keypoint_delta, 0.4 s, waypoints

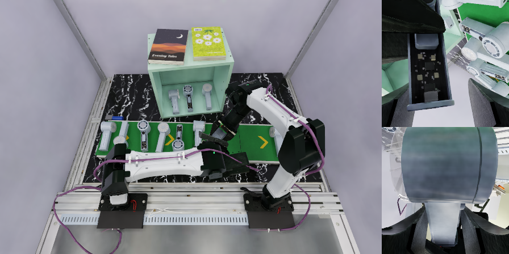R 83 650 322, -54 77 -34, 74 24 -63, 37. L 23 630 310, -1 66 75, -38 69 -61, 59. Camera 853, -1 86 51, 100 1 0

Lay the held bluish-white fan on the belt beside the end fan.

R544508517567536483517517537 L490498528530508490481510496
